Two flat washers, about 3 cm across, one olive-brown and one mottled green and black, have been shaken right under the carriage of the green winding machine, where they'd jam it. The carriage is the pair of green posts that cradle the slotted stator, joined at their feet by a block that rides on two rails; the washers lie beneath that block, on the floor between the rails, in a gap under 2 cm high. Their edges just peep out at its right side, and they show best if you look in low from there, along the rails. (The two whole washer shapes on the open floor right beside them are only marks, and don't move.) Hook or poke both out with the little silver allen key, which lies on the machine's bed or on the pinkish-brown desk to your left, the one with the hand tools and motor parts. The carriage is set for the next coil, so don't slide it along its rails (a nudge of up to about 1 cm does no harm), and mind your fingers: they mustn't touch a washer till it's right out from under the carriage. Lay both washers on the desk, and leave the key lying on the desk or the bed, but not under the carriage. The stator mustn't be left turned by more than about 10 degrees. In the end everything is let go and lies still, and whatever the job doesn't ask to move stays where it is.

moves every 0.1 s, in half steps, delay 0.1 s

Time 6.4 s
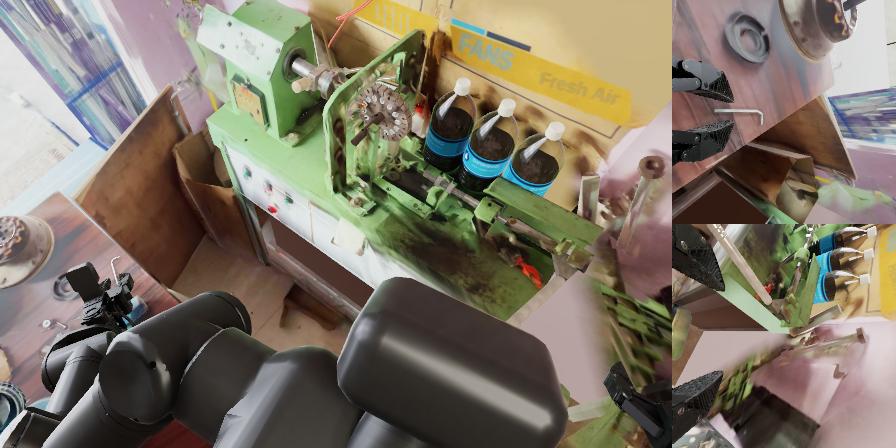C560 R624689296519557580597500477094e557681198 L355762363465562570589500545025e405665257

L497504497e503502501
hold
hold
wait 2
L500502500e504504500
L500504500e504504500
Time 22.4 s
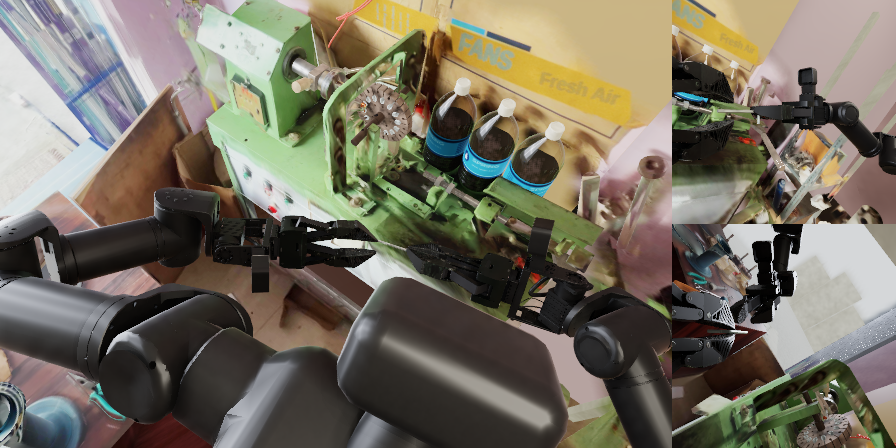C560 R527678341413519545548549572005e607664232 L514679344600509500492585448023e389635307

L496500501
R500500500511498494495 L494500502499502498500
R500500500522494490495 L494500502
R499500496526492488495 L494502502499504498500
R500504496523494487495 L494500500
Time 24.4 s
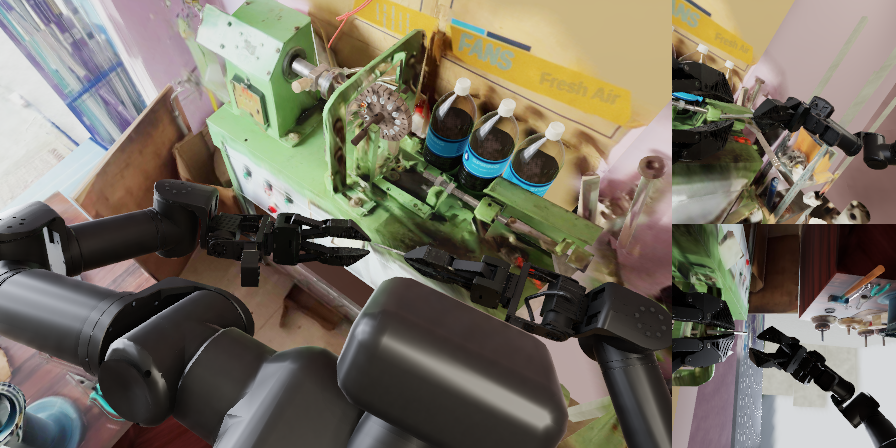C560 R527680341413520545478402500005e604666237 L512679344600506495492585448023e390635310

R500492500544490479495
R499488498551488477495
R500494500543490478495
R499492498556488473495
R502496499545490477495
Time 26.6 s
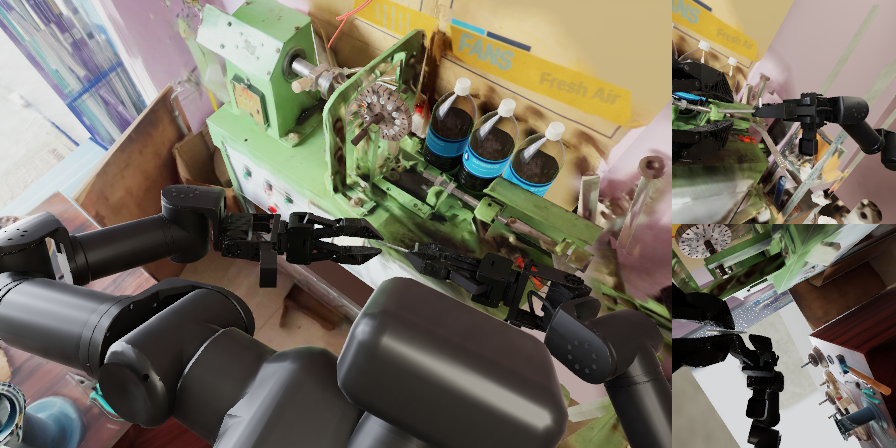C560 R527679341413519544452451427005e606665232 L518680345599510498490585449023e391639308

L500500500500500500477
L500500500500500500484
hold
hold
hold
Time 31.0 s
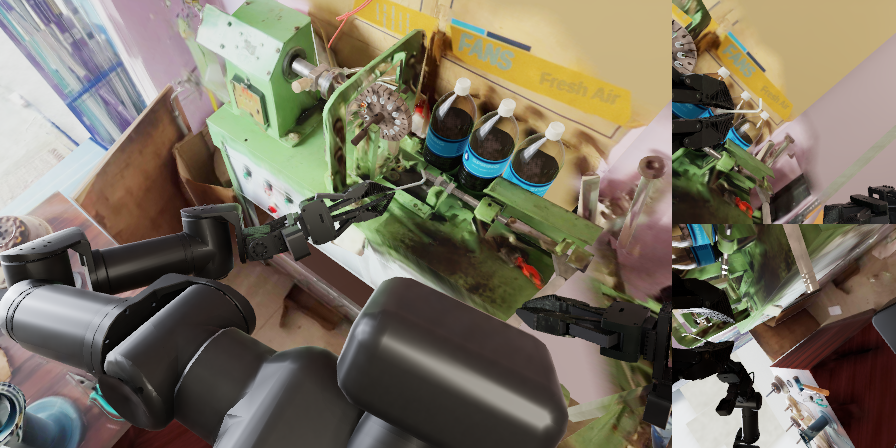C560 R571676314428554543431451446025e616653214 L522671375587486548547557432005e396649308

L519576568437446479496e546554515
L527600526441456490496e550550520
L536610489447468501496e549542522
L539600462455480506496e545532524
L534574455469490507496e535522519
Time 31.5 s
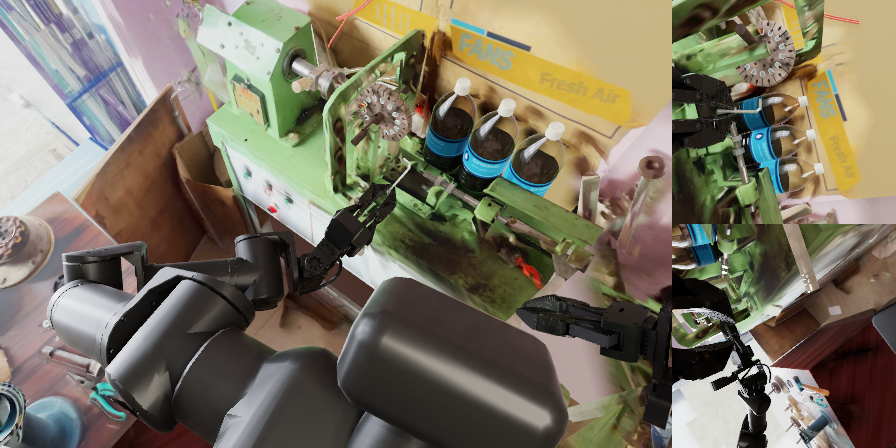C560 R571676314428554543431451446025e616653214 L526697382560516579576520438005e406660311

L526542467483496506496e524514512
L513514484493498503496e511506507
L507500495
L503498497
hold
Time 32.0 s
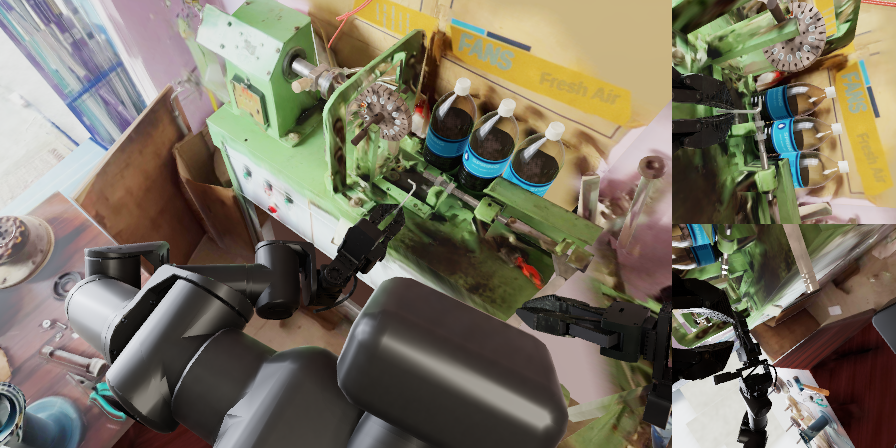C560 R571676314428554543431451446025e616653214 L529702378557523579577517439005e411663313

hold
L501500508497496497496e506506500
L499500537491480493496e526526496
L496500568484460487496e555548492
L496504581476446481496e584564490
L499516571464442479496e605566489
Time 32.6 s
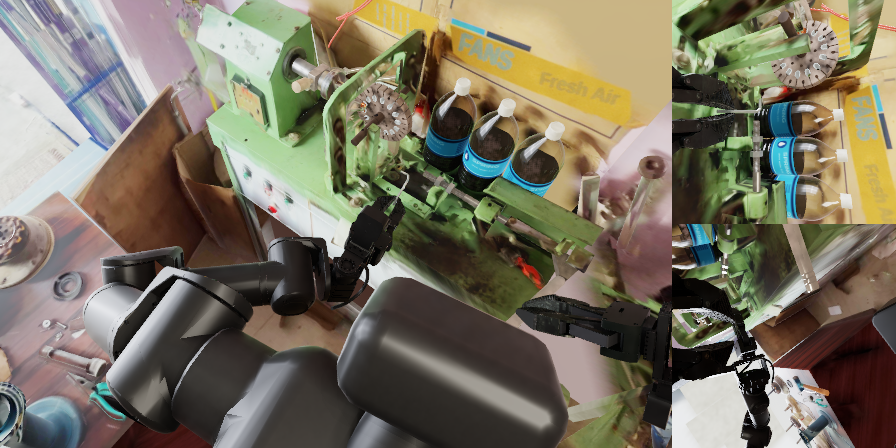C560 R571676314428554543431451446025e616653214 L528704388538530587591504459005e421670312

L510524550456444480496e617560486
L521528522452450481496e621550487
L533524496455460483496e613534488
L535518485463474488496e590522490
L527510486476486494496e557510493
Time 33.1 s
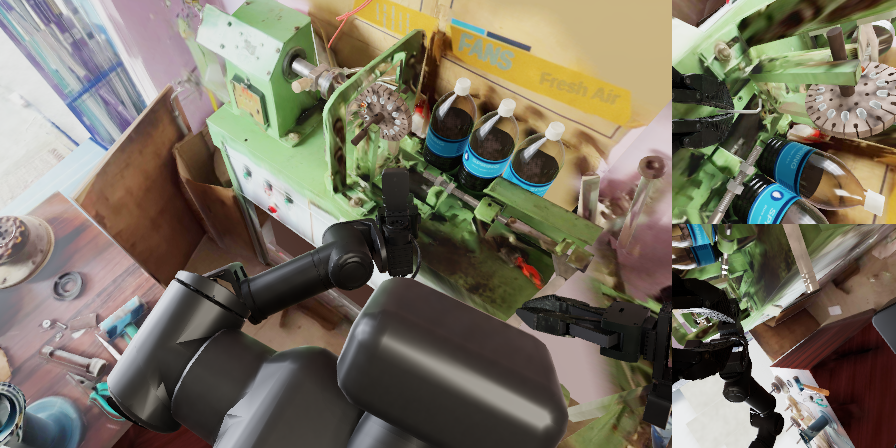C560 R571676314428554543431451446025e616653214 L533712391510561579599484500005e444681309

L511502496490494497496e525504499
hold
hold
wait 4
L502506510501498502496
L501514521501496504496
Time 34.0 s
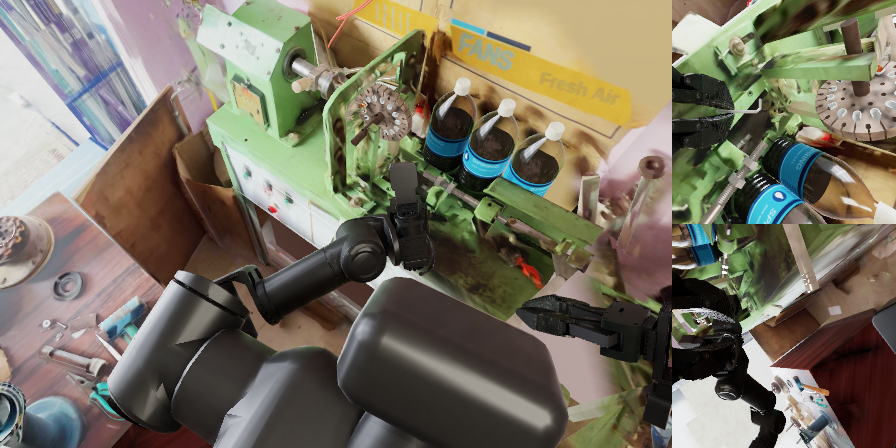C560 R571676314428554543431451446025e616653214 L534713391508564576598483504005e451682309

L503516525501494504496
L505516524500494504496
L507516523500496504496
L505514526502496506496
L503516525502494506496
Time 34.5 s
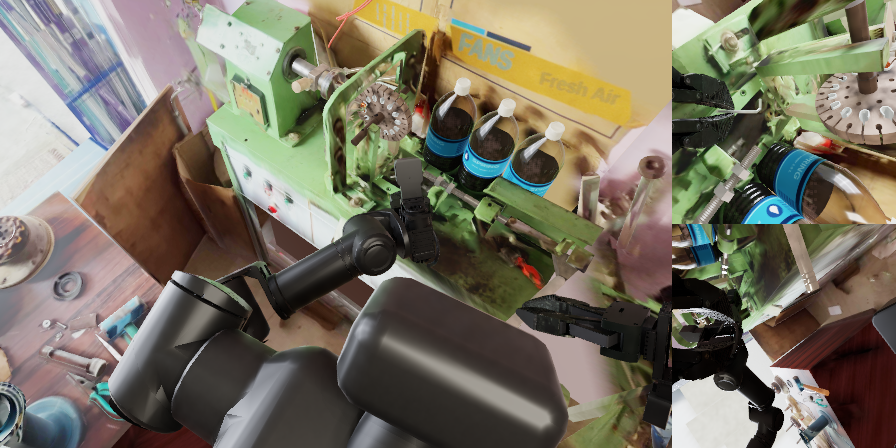C560 R571676314428554543431451446025e616653214 L534717398502564577599487508005e456681311

L505512519
L501512521501494504496
L494512524503492507496
L494514524501492508496e520488520
L495512521501492508496e517488522
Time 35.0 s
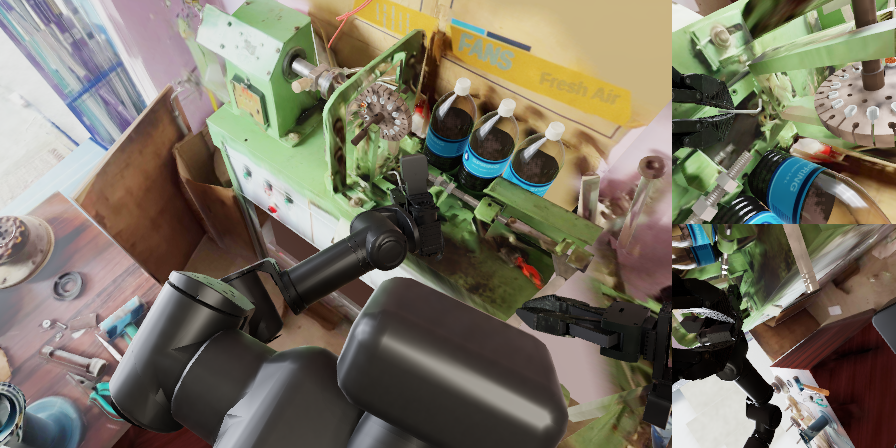C560 R571676314428554543431451446025e616653214 L534721403494563577599492514005e461680313

L489506523503494507496
L482504522505492507496
L486502514503494503496
L490502508
L485500512500498500496
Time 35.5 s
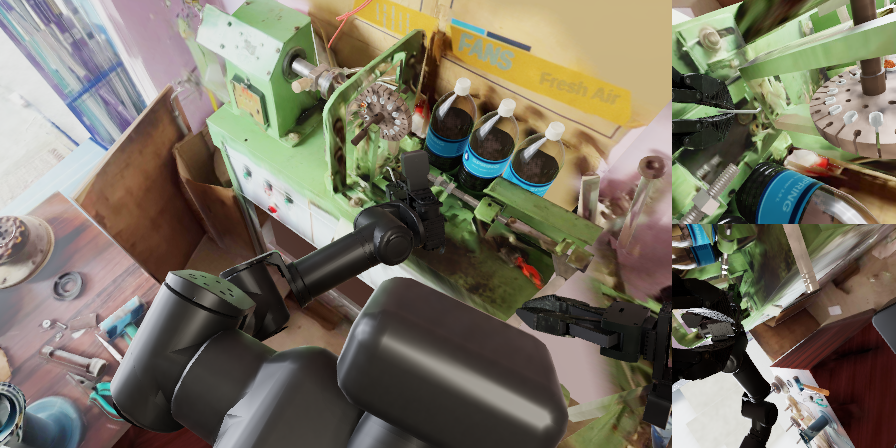C560 R571676314428554543431451446025e616653214 L531722407488561578598495519005e463678316

L479500518
L479500518501496502496
L479500518
L481498518e489492515
L485498512e488492513
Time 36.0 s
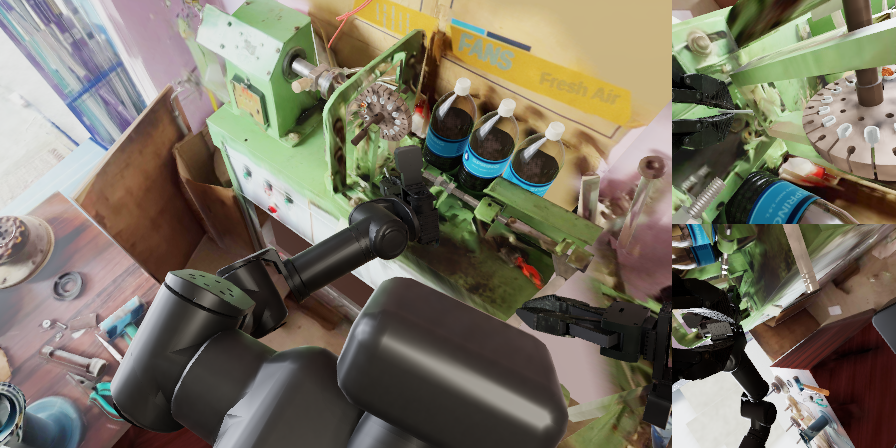C560 R571676314428554543431451446025e616653214 L527722411486562577598496521005e462678316

L494498507501496487496
L500502500501494474496
L494504500500494470496
L491504499500496470496
L492502501502494471496
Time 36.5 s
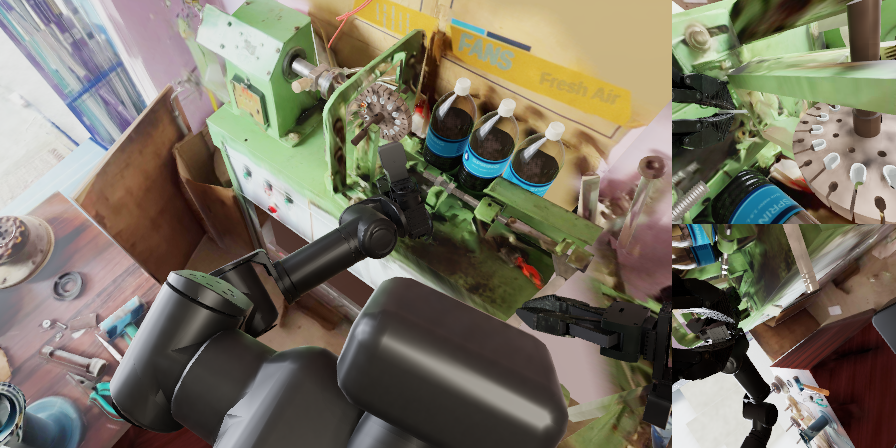C560 R571676314428554543431451446025e616653214 L527721412496563578594476524005e457679315

L491504499500494472496
L500506494499496481496e481504494
L505506492499498492496e490498502
L509504490
L512502491500500496496
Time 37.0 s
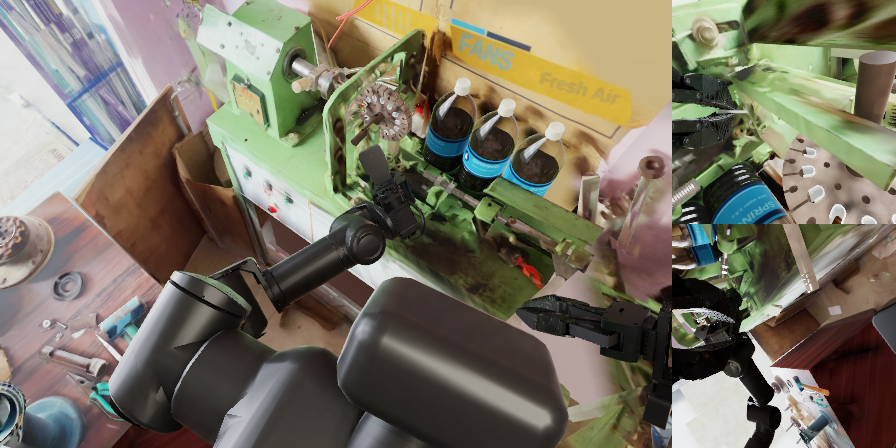C560 R571676314428554543431451446025e616653214 L527722412502563578589463527005e454680312

L514500491500498494496
L512502491499498492496
L508500493500500494496e493498505
L504500494500498494496e490496508
L507500495500498494496
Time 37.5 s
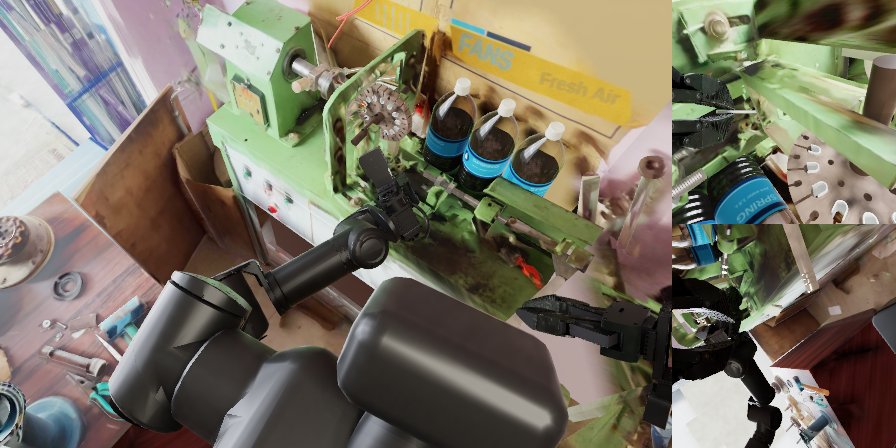C560 R571676314428554543431451446025e616653214 L530721410505562578586457528005e454681312

L509500495499500492496
L507500495499500492496
L504502494500498494496
L504502494500498494496
L505502496e492496507
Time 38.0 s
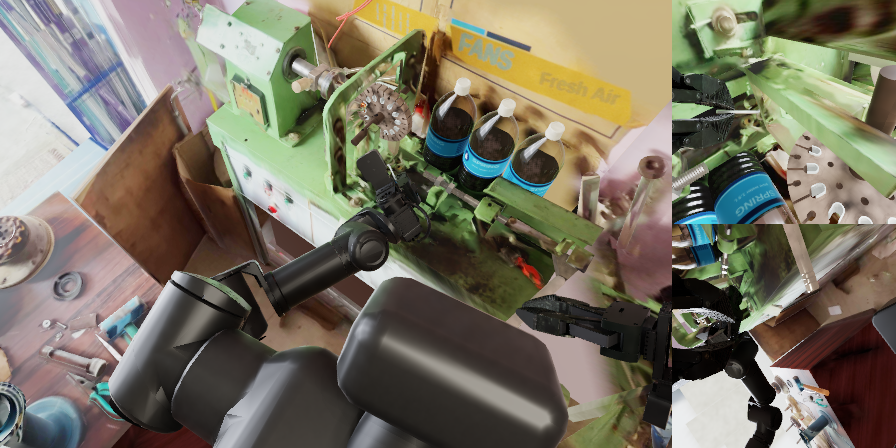C560 R571676314428554543431451446025e616653214 L532721409509562578583452529005e454681312

L501502497500500496496e491494510
L503502497
L502502495500498496496
L504502494
L504502494500500496496
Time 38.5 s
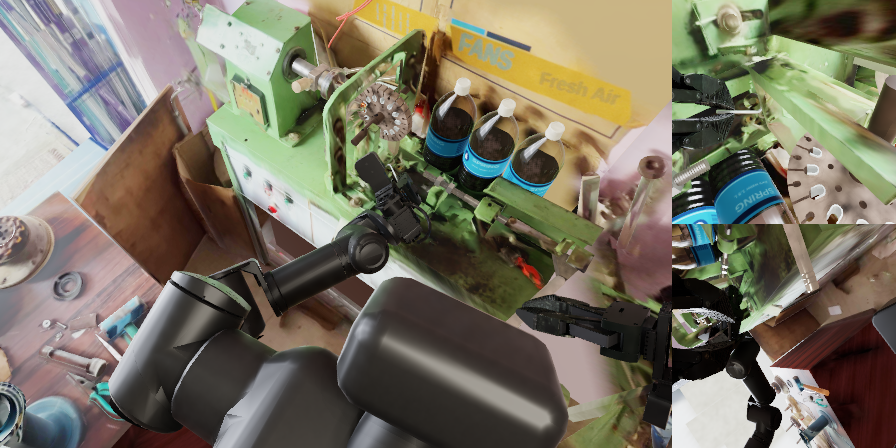C560 R571676314428554543431451446025e616653214 L533721409510561578580448530005e453680312

L505502496502500495496
L502502495502498493496
L502502495500498494496e494498507
L502502495500498496496e493496509
L503502497
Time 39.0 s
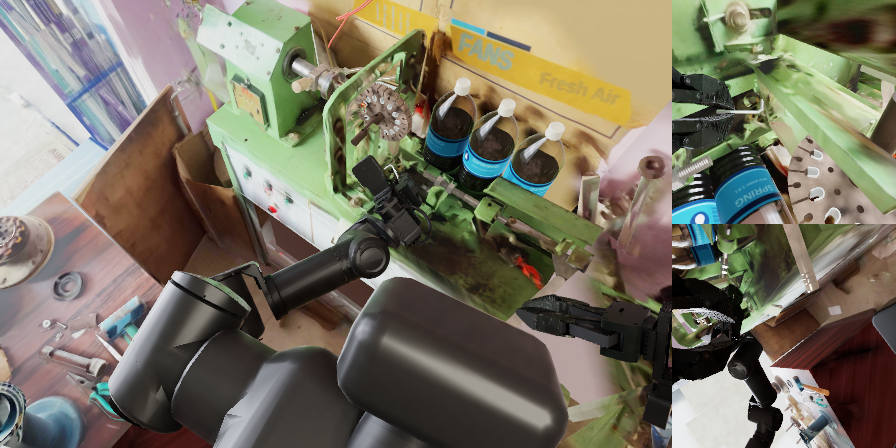C560 R571676314428554543431451446025e616653214 L533720408512560579577444531005e453681311

hold
hold
hold
L492500496495504504496
L487496494488510509496
L482494496488510509496
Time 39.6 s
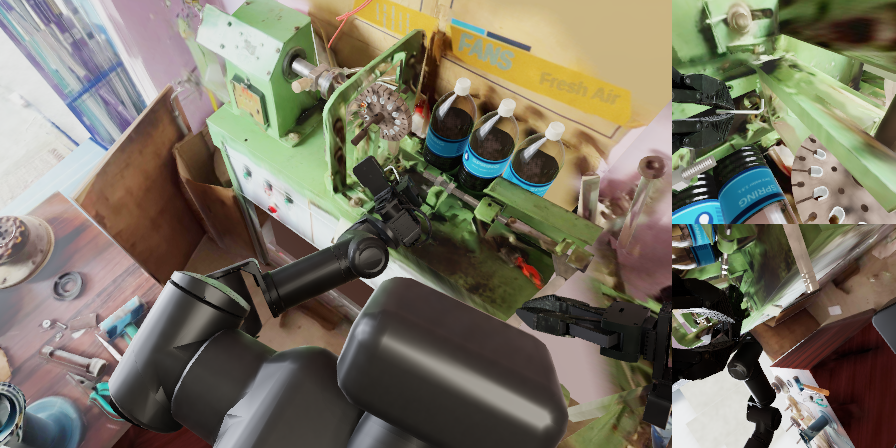C560 R571676314428554543431451446025e616653214 L533721407514564576580447530005e451680313

L482492498490508508496
L487496494495504504496
L489498493
L493502492
L500502496501498497496
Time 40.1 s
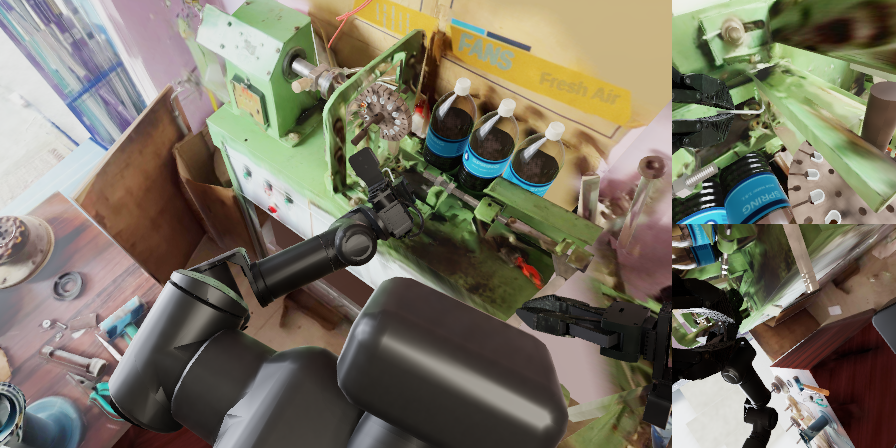C560 R571676314428554543431451446025e616653214 L530721406514567573582451529005e447678315

L507498497502498495496
L511500494502498493496
L507502495502498493496
L507502495
L507500495
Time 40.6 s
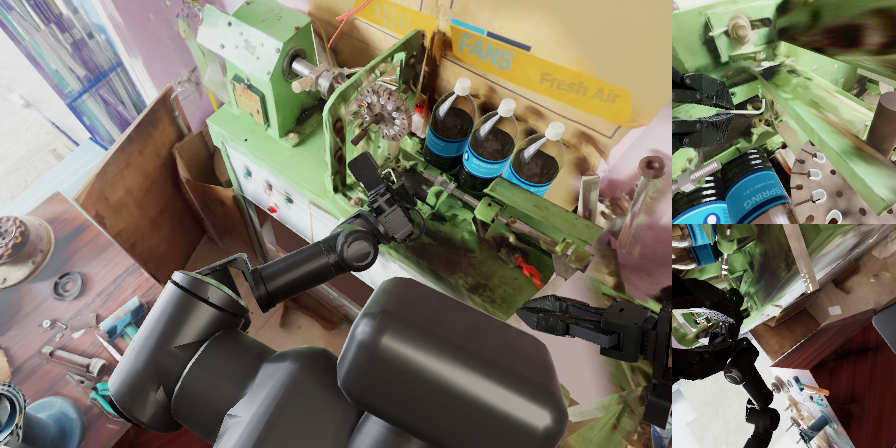C560 R571676314428554543431451446025e616653214 L532720405516565574579447530005e447679314

L507500497501500497496
L507500497
L506500498499500498496
L505500496499498498496
hold
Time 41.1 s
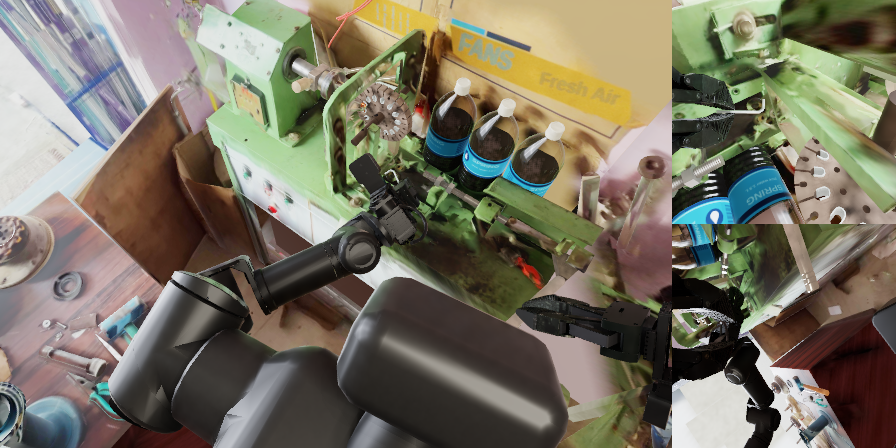C560 R571676314428554543431451446025e616653214 L534720404517565574578445530005e448680313

L504500499
L504502499
L506500498
L506500498
L506500498
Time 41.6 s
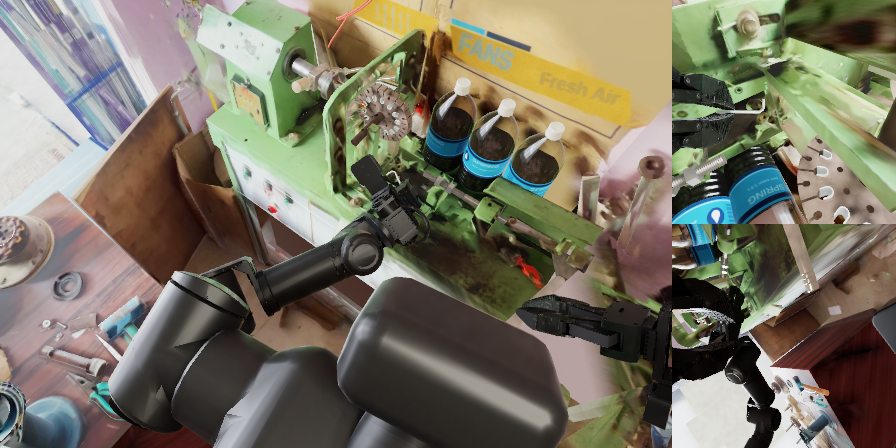C560 R571676314428554543431451446025e616653214 L535720404517565574578445530005e450680313

L506500498
L506500498
L506500498
L503500497
hold
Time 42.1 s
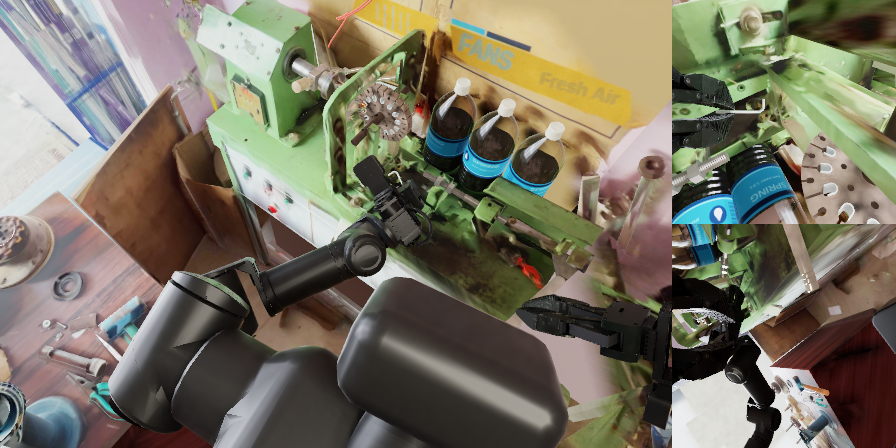C560 R571676314428554543431451446025e616653214 L536720404517565574578445530005e450680313

Le494496507
Le494496507
hold
hold
hold
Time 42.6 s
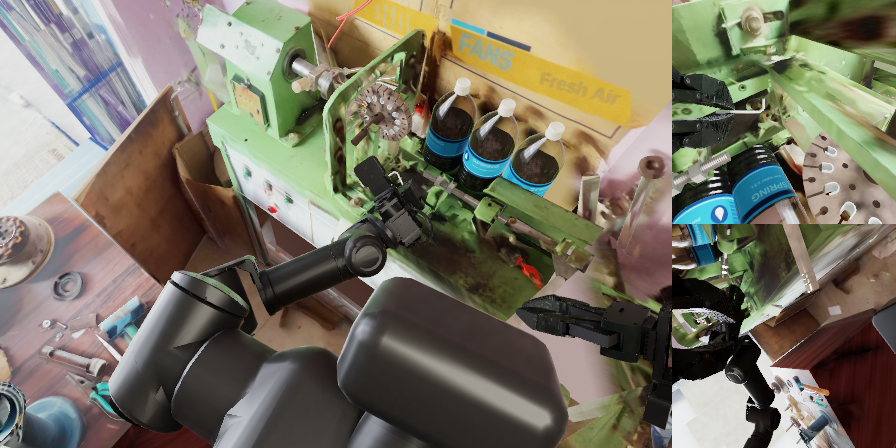C560 R571676314428554543431451446025e616653214 L536720403517565574578445530005e449679313

L496496500497504497496
L491494499492506496496
L487498500495504498496
L491500499
L500504496
L507502497
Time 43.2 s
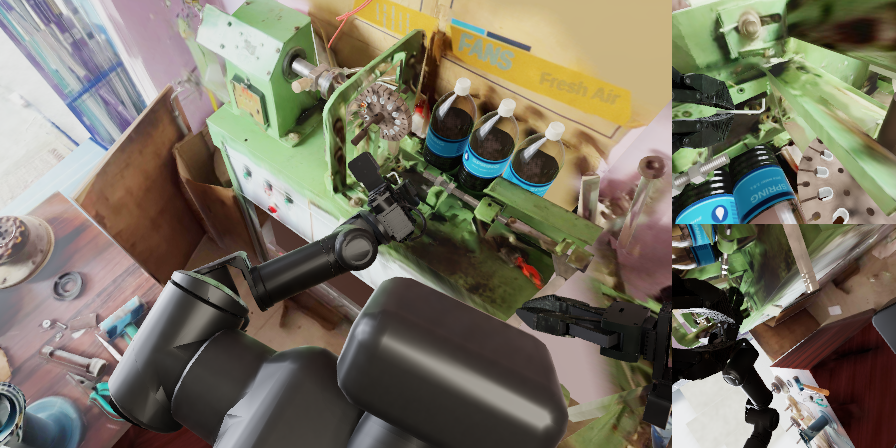C560 R571676314428554543431451446025e616653214 L534720403520567571578445530005e447679314

L511502496
L511502496
L509502496
L509502496498502501496
L509502495
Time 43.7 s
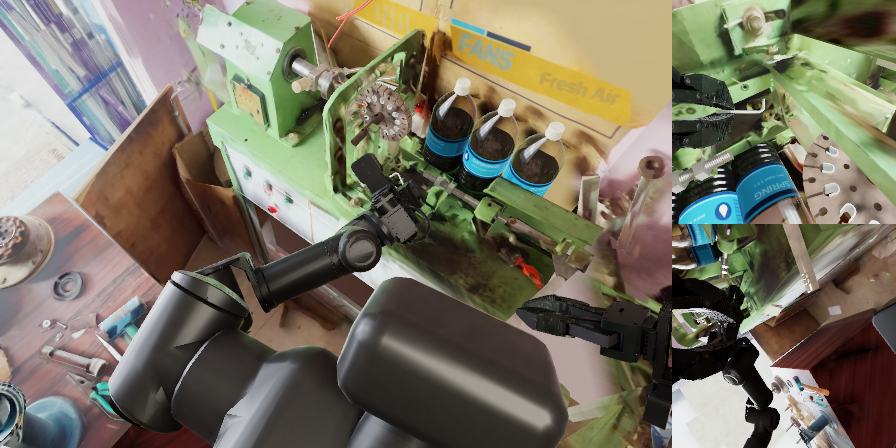C560 R571676314428554543431451446025e616653214 L537720402520567571578445530005e448679314

L507500495
L507502495
L507502497
L506502498
L506502498
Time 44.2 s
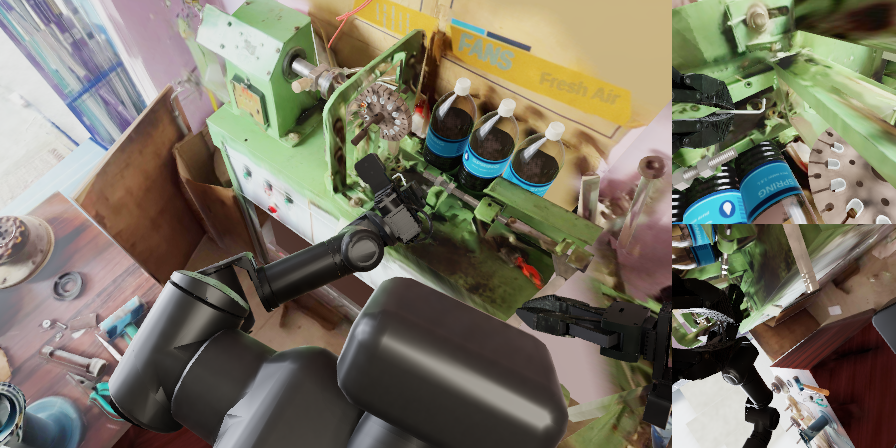C560 R571676314428554543431451446025e616653214 L538720402521568571578445529005e449679314

L505502496500502500496
L507502495
L507502495500504500496
L507502495
L505502496
